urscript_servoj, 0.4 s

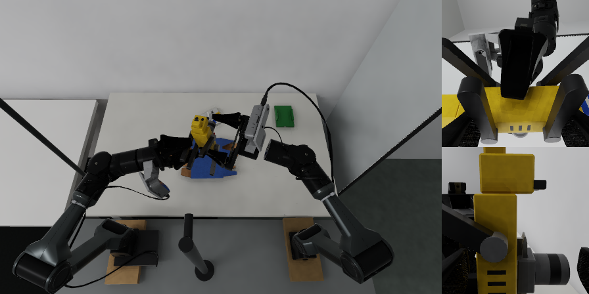R joints 26 65 -59 -79 -45 71, 185 4 451, 29 95 6, 95 -30 14, 90. L joints -23 53 -48 77 -62 11, 150 57 437, 18 -97 16, 9 -14 -99, 68. Camera -160 -27 1014, 48 1 -88, 3 -100 0
servoj([0.4457, 1.1375, -1.0291, -1.3781, -0.7886, 1.2461]) # right
rq_move(10) # right
servoj([-0.3968, 0.9174, -0.8365, 1.3444, -1.0770, 0.1952]) # left
rq_move(71) # left

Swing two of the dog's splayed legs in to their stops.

servoj([0.1913, 1.0319, -0.9475, -1.4338, -1.0176, 1.3225]) # right
servoj([-0.3978, 0.9163, -0.8372, 1.3416, -1.0774, 0.1951]) # left
rq_move(146) # left
